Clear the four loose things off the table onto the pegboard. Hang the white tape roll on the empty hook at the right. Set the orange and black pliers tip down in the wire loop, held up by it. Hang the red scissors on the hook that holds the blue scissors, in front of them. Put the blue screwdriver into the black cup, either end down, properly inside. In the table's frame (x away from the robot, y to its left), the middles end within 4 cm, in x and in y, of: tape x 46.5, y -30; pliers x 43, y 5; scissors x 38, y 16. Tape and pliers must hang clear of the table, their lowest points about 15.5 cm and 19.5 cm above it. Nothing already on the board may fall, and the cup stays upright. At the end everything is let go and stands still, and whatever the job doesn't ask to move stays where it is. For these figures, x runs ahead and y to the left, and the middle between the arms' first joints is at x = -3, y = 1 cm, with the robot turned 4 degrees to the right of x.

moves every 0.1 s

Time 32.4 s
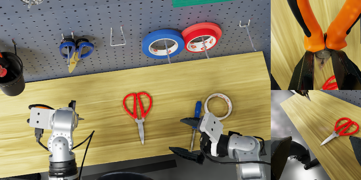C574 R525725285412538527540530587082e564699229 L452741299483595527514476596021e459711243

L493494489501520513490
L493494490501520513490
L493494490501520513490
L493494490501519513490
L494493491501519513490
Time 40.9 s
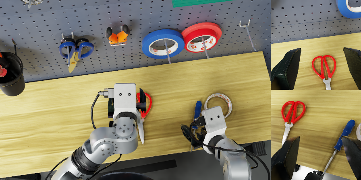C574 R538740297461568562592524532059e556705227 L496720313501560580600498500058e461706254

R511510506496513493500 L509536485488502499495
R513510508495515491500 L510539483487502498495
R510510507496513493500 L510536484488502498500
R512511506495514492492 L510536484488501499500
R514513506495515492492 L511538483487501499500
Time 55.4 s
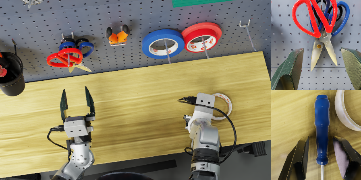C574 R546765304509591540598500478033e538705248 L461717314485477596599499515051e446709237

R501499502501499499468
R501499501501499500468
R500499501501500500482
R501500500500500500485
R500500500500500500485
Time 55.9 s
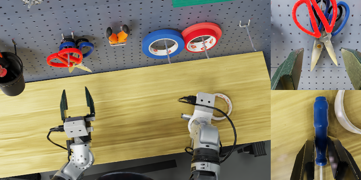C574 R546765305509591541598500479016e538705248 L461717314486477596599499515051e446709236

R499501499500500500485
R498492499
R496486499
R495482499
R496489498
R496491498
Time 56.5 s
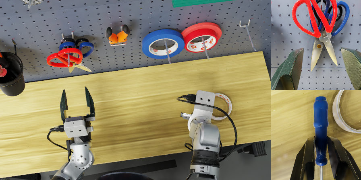C574 R545760305510590542598499480016e538706247 L461717314486477596599499515051e446709236

R496492498
R495491498
R495492498
R496493498
R496493498
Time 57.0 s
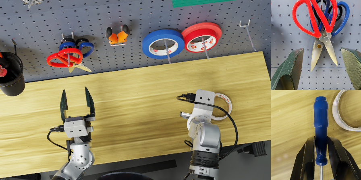C574 R545757305510590542598498480016e537706247 L461717314486477596599499515051e446709236

R496493498
R496496499
R498498499
R497500499
R497500499
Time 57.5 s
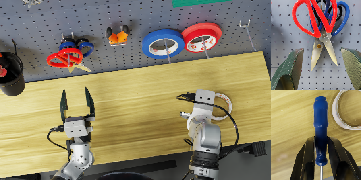C574 R544755304510590541598499479016e537706247 L461717314486477596599499515051e446709236

R497500500
R497500500
R498501499
hold
hold
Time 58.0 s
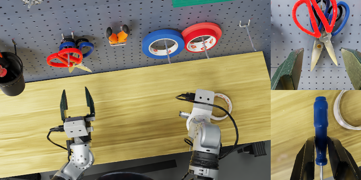C574 R544755304509591541598500479016e536706247 L461717314486477596599499515051e446709236

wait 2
R485501497500495502490
R470501495500490503490
R463501495500488503490
R459500496500486503490
R459501495500486503490
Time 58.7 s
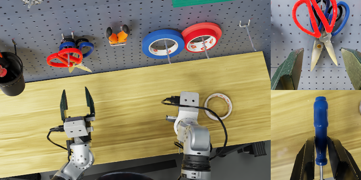C574 R531756303500591542600504492016e533707245 L461717314486477596599499515051e446709236

R460501494500486503490
R459501494500486503490
R458501494500486503490
R460502494500487503490
R459502494500486504490
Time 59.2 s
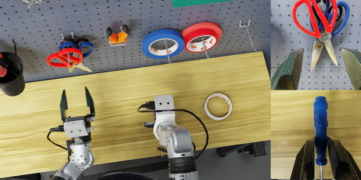C574 R515757300487591540599509511016e529708245 L461717314486477596599499515051e446709236

R460502495501487503490
R463501496501487503490
R474501497501491502490
R481505499500493501490
R484508499500495501490
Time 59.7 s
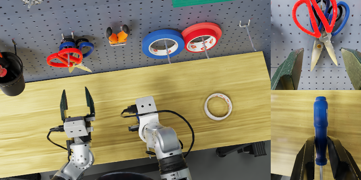C574 R503758299478590537596513524016e527707245 L461717314486477596599499515051e446709236

R484510499500495501490
R487509499501496501490
R491505500501497500490
R495505501
R497505501
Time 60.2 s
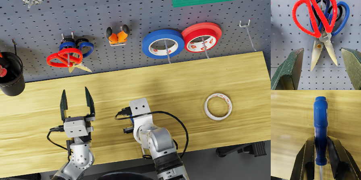C574 R499762298476590536595515528016e525706246 L461717314486477596599499515051e446709236

R498507501
R498507502
R498508502
R499505502
R499502502502499500517
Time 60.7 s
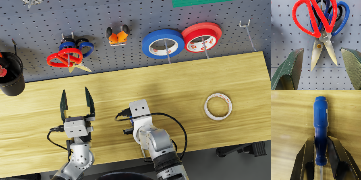C574 R499765298476590536595515528017e525706247 L461717314486477596599499515051e446709236

R498500502502499500517
R499500502501499499514
hold
hold
hold
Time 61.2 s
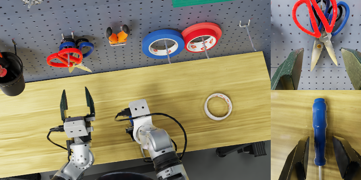C574 R499765298476590537595514528032e525706247 L461717314486477596599499515051e446709236

hold
hold
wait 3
R504485500 L506507498494501498500
R507470501 L513514496488501495500
R508468501 L515515496487501495500
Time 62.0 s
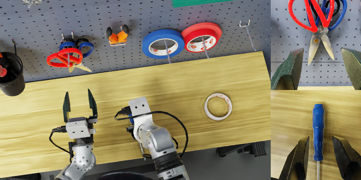C574 R500759299476590538595512530032e526707246 L463719313486484598599498514051e446709235

R520478502501503500500 L515514496487500495500
R532489503501504499500 L516515495486500495500
R537492505502505499500 L516515495486500494500
R537493506502505499500 L517515495486501494500
R538495507502505500500 L517516495486501494500
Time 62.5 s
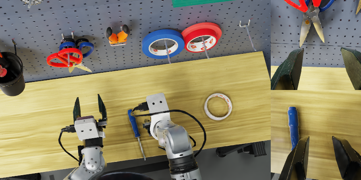C574 R514754301482589541597508525032e533707245 L469725311486504599599493514051e447710233

R539496508502505499500 L517516494485501494500
R540497507502505499500 L517516494485501494500
R539497507503505500500 L517516494485501494500
R541497508503506500500 L517516494486500494500
R540496509503506500505 L518515494486501494495
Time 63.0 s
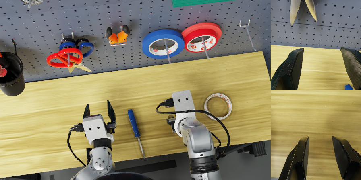C574 R531753304488588546598504519033e542706245 L475732308487527596598489516050e449711233

R542496509503506499505 L518514495486501494495
R542497508503506499500 L517513495486501494500
R543497508503506499500 L518513495486501494500
R544497508503507499500 L517513495486501494500
R544497508503507499500 L517513495486501494500
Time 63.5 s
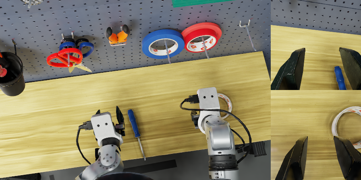C574 R546752307493587549599500513036e550703245 L481738306490545589597486518047e452711234

R529497506503505500500 L520516494484501493500
R516497504502503500500 L523518493482501492500
R508497503 L524520492481501492500
R508497501 L520520491482501493500
R507497501 L517516493485501494500
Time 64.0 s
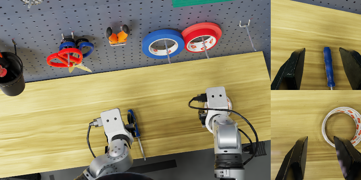C574 R552752308494586550599500511036e552702245 L490746302496568574596481522047e458712238

R507496501 L511510495491501496500
R506497501 L510507496493501497495
R503499500 L510507497493501497495
R502500499 L512507497493501497500
L511506497494501497500
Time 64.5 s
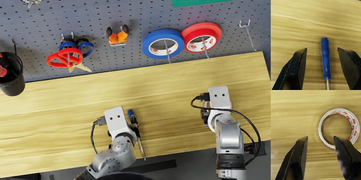C574 R553751308495586551600500509036e552702245 L493750301498575566595481524042e460712239

L510505497494501497500
L510505497494501497500
L511505497494502497500
L509503498496502498500
L507501499
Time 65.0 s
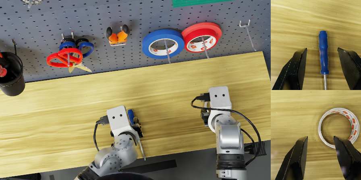C574 R554751308495586551600500509036e552702245 L494752300500580560595480525042e462711241

L506499500
L506498500
L506498500
L506498500
L504499500
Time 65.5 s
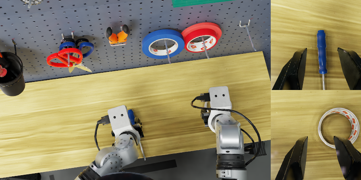C574 R554751308495586551600500509036e552702245 L495752300501580560595480525042e462711241

L502499500
hold
hold
hold
hold
L501510509497501499500
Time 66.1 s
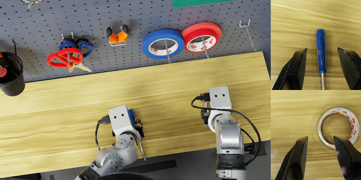C574 R554751308495586551600500509036e552702245 L496752300502580560595480525042e462711241

L502521518494502498500
L500530518492502498500
L498533512492501499500
L499529506495499499500
L499525503
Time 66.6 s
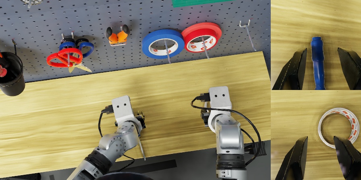C574 R554751308495586551600500509036e552702245 L498762306507585553595478523042e467707250

L498515501499499501492
L496507501500499501492
L497501502501500501495
L498500502
L498501501
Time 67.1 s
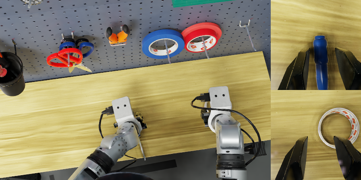C574 R554751308495586551600500509036e552702245 L498764306506585553595479524035e468707251

L498501501
L498501500500499500466
L499500500500500500466
L500500500500500500479
L500500500500500500482
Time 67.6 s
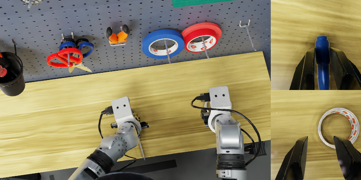C574 R554751308495586551600500509036e552702245 L497765306505585553595479524019e467707250

L500500500500500500482
L500500500500500500482
L496483498504499501490
L491467496509498503490
L491452496514498503490
L494446498516498503490
L498462499511499501490
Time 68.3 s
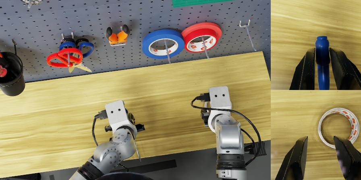C574 R554751308495586551600500509036e552702245 L493751305500577564595480525019e462710243

L500480500506500500490
L501495500
hold
hold
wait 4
L487481501506499505490
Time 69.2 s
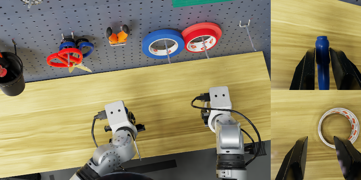C574 R554751308495586551600500509036e552702245 L493748305499574567595479524019e460711242

L475462502512498509490
L469447504518498512490
L471444504519498512490
L470445503519498513490
L470447503519498513490
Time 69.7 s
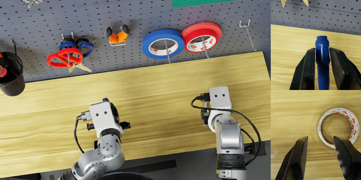C574 R554751308495586551600500509036e552702245 L481729306487557581597489523019e452710240

L469448503519498513490
L469449502519497512490
L468449502519497512490
L467448503519496513490
L466448503519496513490e482491499
